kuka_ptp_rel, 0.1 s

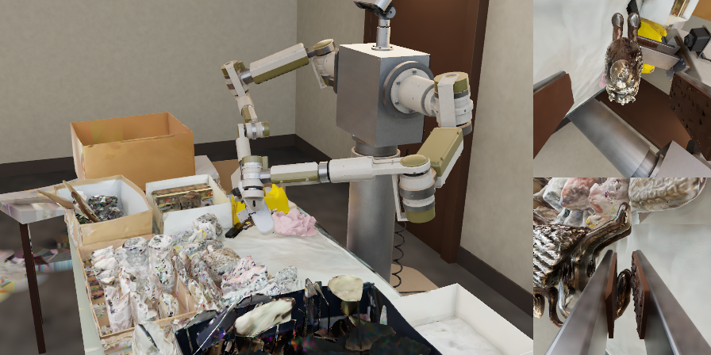R joints -24 70 -97 -109 -38 -116, 449 72 148, 12 72 -68, 25 -69 -68, 10. L joints 12 49 -74 -143 75 -23, 464 179 203, -33 -78 -53, 22 -60 77, 73. Camera 986 1676 890, -32 -88 -34, -94 34 0

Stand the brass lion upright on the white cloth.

R: PTP_REL {A1 -0.13, A2 -0.03, A3 -0.05, A4 -0.04, A5 0.05, A6 -0.08}
R: GRIP(0.0)
L: PTP_REL {A1 0.05, A2 -0.09, A3 -0.19, A4 0.00, A5 -0.20, A6 0.05}
L: GRIP(71.5)
